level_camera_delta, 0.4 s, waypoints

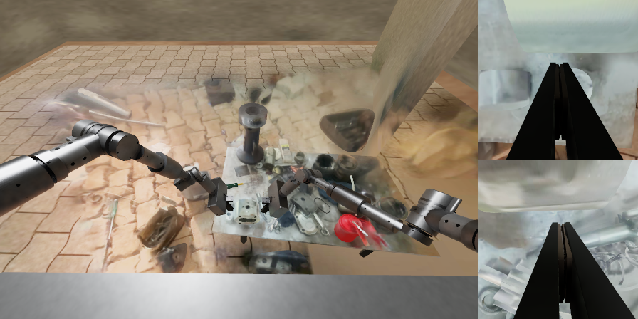R 119 874 454, -40 91 -2, 3 3 100, 0. L -50 867 460, 40 91 -3, -2 -3 -100, 0. Base. Camera 919, 0 74 67, 100 0 0

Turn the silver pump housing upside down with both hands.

R496500500500501500500 L502501498501500500500 B500500500
